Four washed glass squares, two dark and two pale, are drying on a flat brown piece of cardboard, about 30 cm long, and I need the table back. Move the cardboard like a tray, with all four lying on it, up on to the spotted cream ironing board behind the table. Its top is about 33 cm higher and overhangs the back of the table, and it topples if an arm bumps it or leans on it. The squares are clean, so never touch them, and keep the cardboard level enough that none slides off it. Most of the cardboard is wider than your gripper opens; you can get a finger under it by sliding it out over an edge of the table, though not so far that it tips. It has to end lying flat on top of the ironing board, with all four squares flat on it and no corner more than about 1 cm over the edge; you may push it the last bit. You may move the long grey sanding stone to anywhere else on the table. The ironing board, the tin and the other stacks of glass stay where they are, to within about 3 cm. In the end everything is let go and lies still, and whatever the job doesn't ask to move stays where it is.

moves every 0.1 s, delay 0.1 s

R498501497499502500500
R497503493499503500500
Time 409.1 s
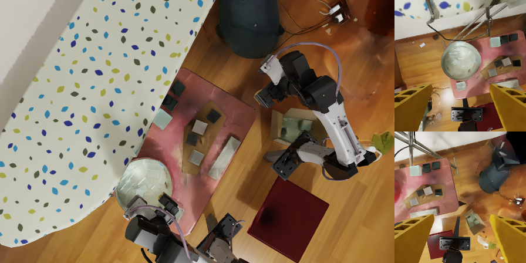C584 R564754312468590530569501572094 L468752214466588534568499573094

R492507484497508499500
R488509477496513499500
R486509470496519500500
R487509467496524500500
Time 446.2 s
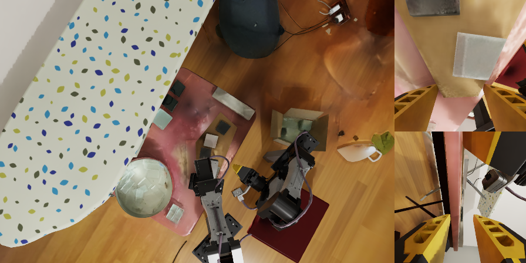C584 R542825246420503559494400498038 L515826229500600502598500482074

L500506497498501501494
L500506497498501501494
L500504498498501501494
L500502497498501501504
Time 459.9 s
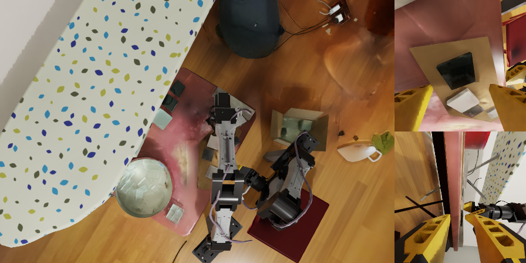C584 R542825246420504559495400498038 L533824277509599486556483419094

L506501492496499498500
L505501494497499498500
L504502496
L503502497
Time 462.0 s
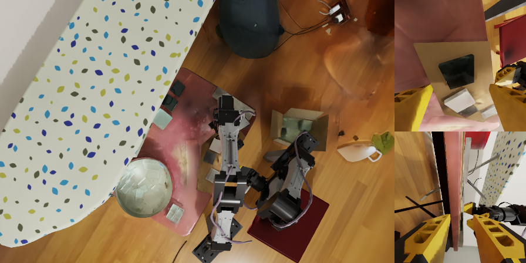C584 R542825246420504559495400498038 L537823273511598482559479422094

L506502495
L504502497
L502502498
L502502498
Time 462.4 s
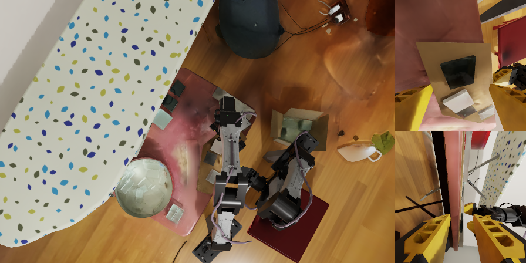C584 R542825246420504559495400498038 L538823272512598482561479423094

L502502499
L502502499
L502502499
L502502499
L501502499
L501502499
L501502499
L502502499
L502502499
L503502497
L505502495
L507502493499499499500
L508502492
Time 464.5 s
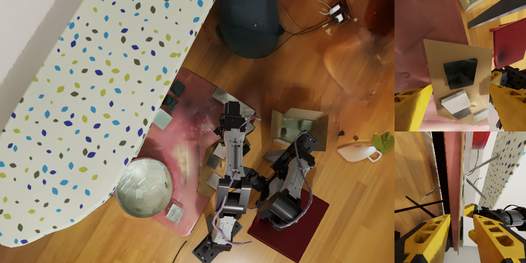C584 R542825246420504559495400498038 L542823267513597481563477426094

L505501495
L503501497
L501502499
L501502499
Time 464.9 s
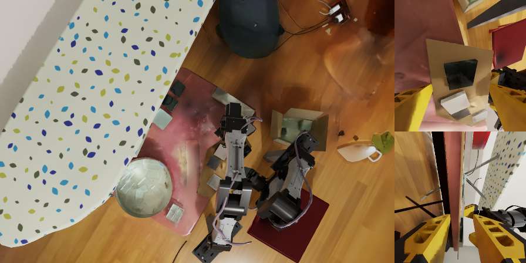C584 R542825246420504559495400498038 L543823266514597481564477427094

L501502499
L501502499
L501502499
L501502499
L501501499
L501502499
L501502499
L501502499
L501502499
L500496500
L500491500
L498477503
L495463508
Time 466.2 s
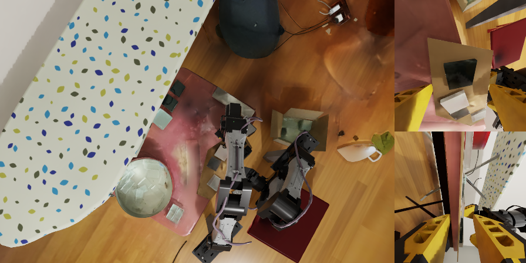C584 R542825246420504559495400498038 L544822264515596478564474428094

L494464517506500501500
L492459526510500501500
L488453522509500502500
L487453523510500502500
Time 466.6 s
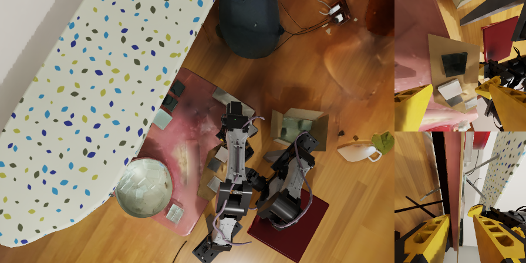C584 R542825246420504559495400498038 L544813262516595473564469430094

L483454519511499502500
L477453512511498503500
L474455510511497504500
R498500502500501500490 L469457503514496505500
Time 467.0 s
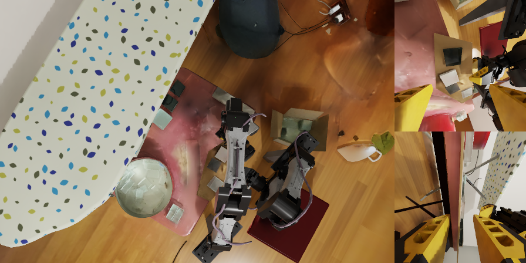C584 R542825246420504559495400498038 L543804262516595472565468431094

R497499503500503500490 L464458494516494507500
R497499503500504499495 L462461488515494508500
R497500501500502499494 L460469484514492510500
R496497499497501501494 L458478481513491511500
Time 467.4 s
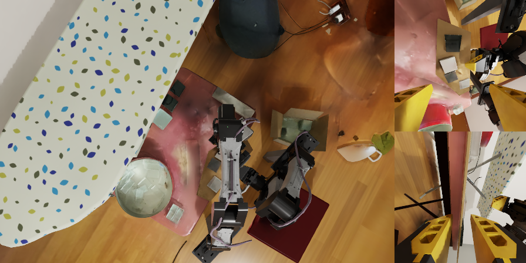C584 R542825247421504561492400495027 L536796257516596478570473434094

R495495498495501504500 L459481479511491511500
R495495497495501504490 L457480479511490511500
R496496497496500503490 L457480478511490512500
R497497497497500503495 L457481478511490512500
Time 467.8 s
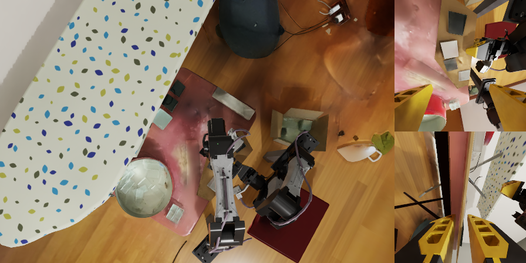C584 R542825248422504562492400496016 L528794248514598483577478439094

R497497497497500502494 L457481477511489512500
R498498498499500501494 L457482475510489511500
R498499498 L458484475509489511500
R498498499500500500493 L458485474509489511500
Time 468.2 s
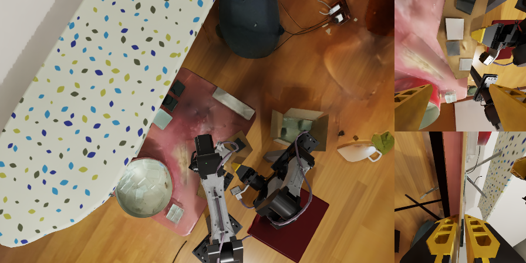C584 R541825247421504562494400498007 L519792237511599487584484448094

R499498499500500500493 L458486473508489511500
L458486472508490511500
R500497500 L458486471507490511500
R500494500 L459487470506490511500
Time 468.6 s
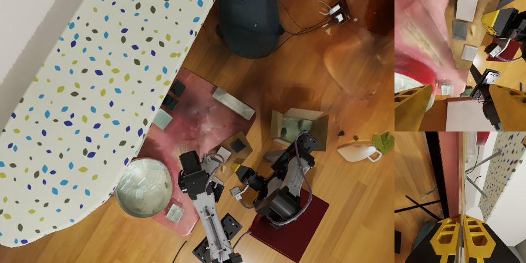C584 R541824247422504562495400500002 L510791227510599492591487461094

R500492501 L459488469505490511500
R500489502 L460489467504490510500
R501486503 L460489465503490510500
R502484504 L461489464503491510500
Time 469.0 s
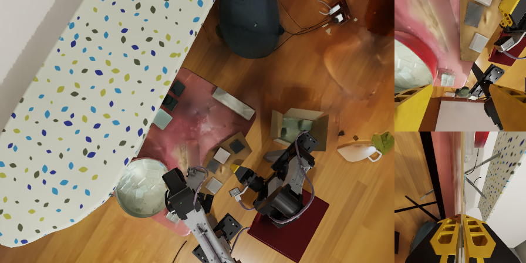C584 R540822246421505561493400499002 L500790217509600496596490474094

R502485504 L462490463502491509500
R503487504 L463490462501491509500
R503490504 L466490463500492509500
R503492504 L474490471499496509500
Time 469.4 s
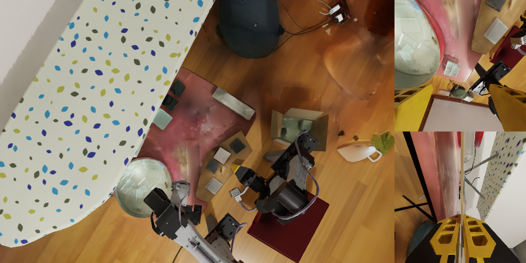C584 R540818246421504561493400499002 L490790207508600499599492489094

R503495504 L477490474499497509500
R503497505 L479490476499497508500
R503499505 L479490476499497508500
R503499504 L481490479498498508500
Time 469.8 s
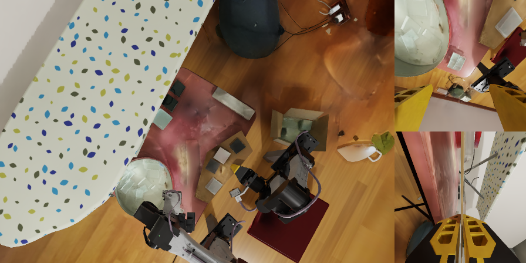C584 R540817246421504561493400498002 L486790201508600500600492496094

R503499504 L483490481498498508500
R503499504 L483490483498498508500
R503500503 L485490486498499508500
R502500502 L485490486498499508500
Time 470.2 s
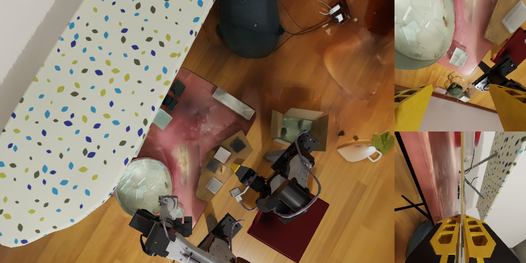C584 R540816247421504561494400499002 L483790197508600501600492499094

R502500502 L484490486497499508500
R501500501 L483490485497498508500
L484490485497498508500
L485490487497499508500
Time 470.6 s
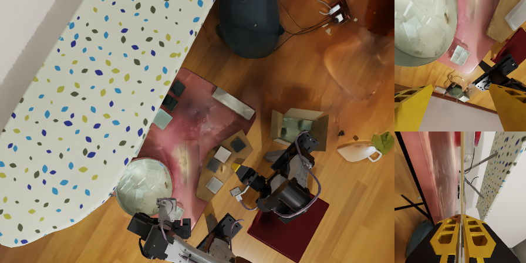C584 R540816247421504561493400498002 L482790195508600501600492501094

L486490490497500508500
L486490491497500508500
L486490491497500508500
L487489491498500509500
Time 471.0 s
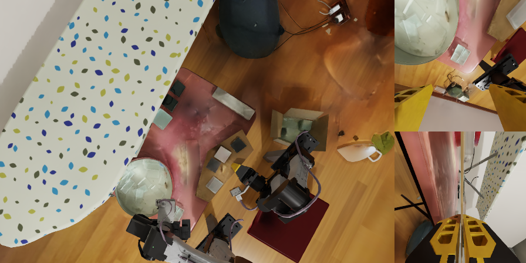C584 R540816247421504562493400498002 L482790194508600500600492501094

L488489493498500508500
L491490496499500507500
L494492498500500505500
L497495499
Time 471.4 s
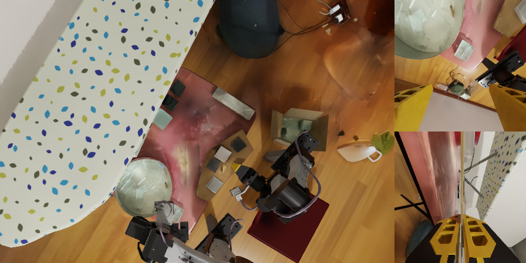C584 R540816247421504562494400498002 L480788192503600498600497501094

L498498500
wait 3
R500496500
R499491500
R498479501
R497466501
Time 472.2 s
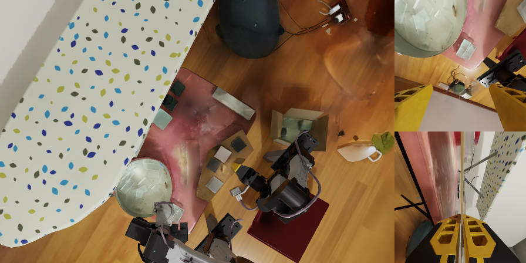C584 R540816247421504562494400499002 L479787192502600498600498501094

R497457503
R497454503502500498499
R496453504503499497499
R495453504502498497499
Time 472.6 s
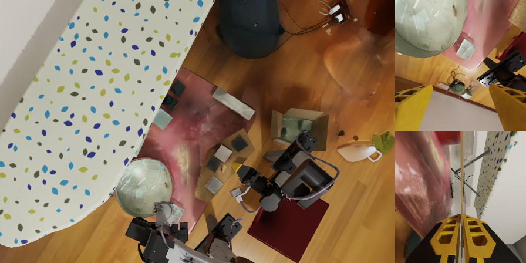C584 R539802248422503563497400501002 L479787192502600498600498501094

R493453503502497498499
R490450501500496500499
R486449499501494500499
R485447499502493499499
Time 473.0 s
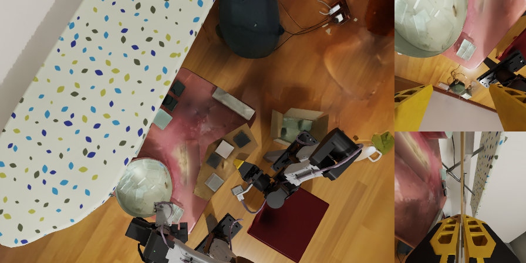C584 R539788251423503564496400499002 L479787192502600498600498501094

R484445499502492500499
R483442500501491501499
R482439500500491502499
R482438500500490503499
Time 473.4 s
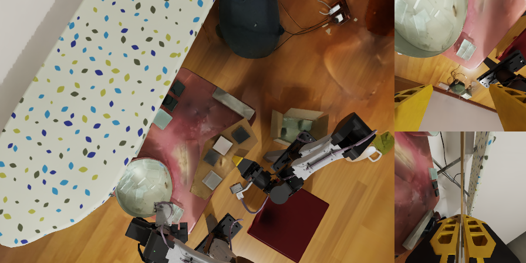C584 R536773254423503563494400497002 L479787192502600498600498501094

R482435500500490504499
R483434501500489504499
R481434505501489504499
R479433508500488505499
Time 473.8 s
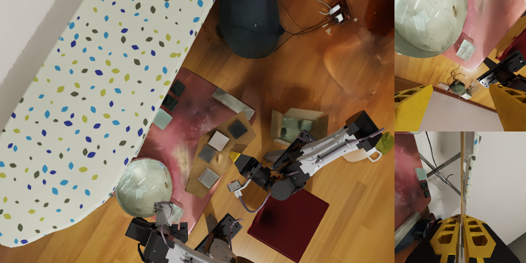C584 R532757257421502562494400496002 L479787192502600498600498501094

R474437513500487505499
R471440516500486505499
R468450517500485505499
R466460515501484504499
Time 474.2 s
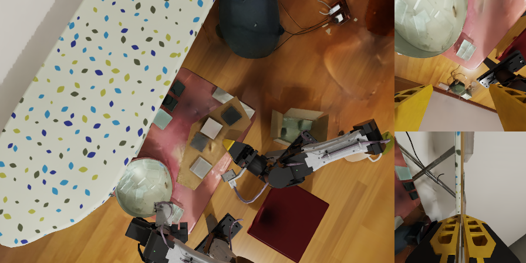C584 R525742267420502560496400497002 L479787192502600498600498501094

R469469510502484503499
R469474510502484503499
R468475512501485503499
R470475512501486503499
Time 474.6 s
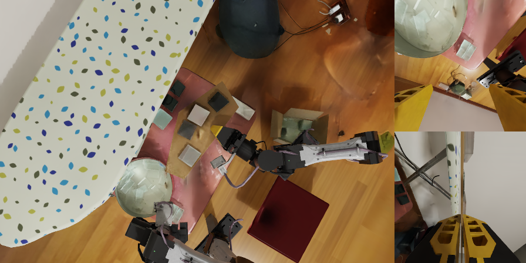C584 R515738277417503556495400498002 L479787192502600498600498501094

R470476513501486504499
R470477514501486505499
R472478513501487505499
R471477513501487505499
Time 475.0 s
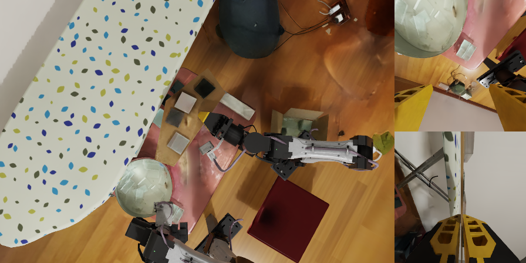C584 R506738286415505553493400499002 L479787192502600498600498501094

R471476515501487506499
R474474514502488507499
R473477513502488506499
R474479511502489506499
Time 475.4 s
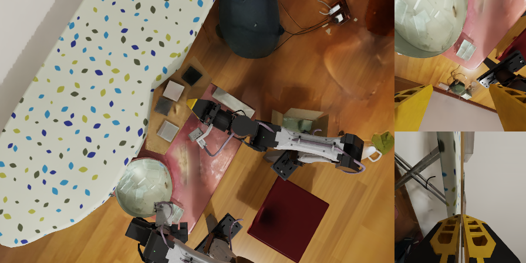C584 R498739296413506549493400499002 L479787192502600498600498501094

R475478510502489506499
R483478503502491505499
R486478499502491506499
R488478498502492507499
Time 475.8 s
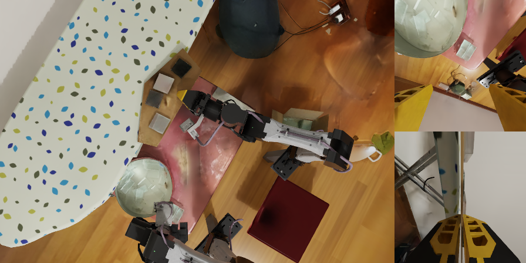C584 R491741302411507546492400500002 L479787192502600498600498501094

R488480500502493506499
R489482500502494505499
R490481499502494505499
R492479498503494506499
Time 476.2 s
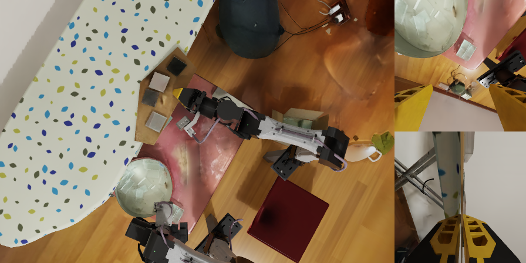C584 R488742303410506544493400500002 L479787192502600498600498501094

R493481498503495505499
R493483498503495505499
R493485498503495504499
R494484497503495504499
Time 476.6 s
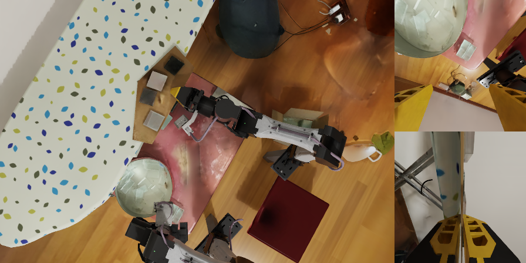C584 R486743304410505543495400500002 L479787192502600498600498501094

R496483496503495503499
R496483496503496503499
R496483496503496503499
R497483496503496503499
R497483496503496503499
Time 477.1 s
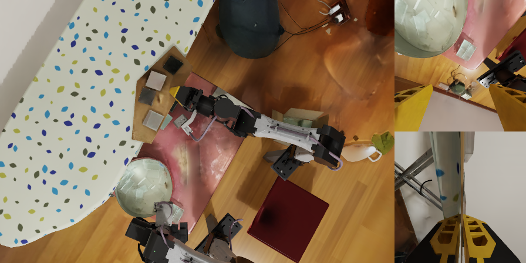C584 R485743305410504543495400500002 L479787192502600498600498501094

R498484496503496503499
R499486496502497503499
R500491497
R501495498
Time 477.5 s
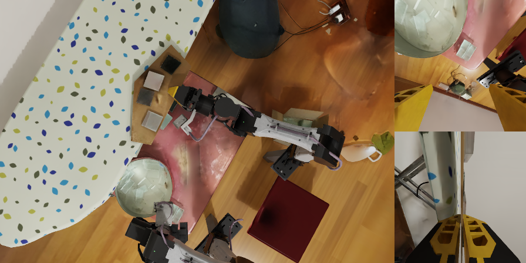C584 R484740304408502540497400499002 L479787192502600498600498501094

R501495499
R501496500
R501496500
R501497500
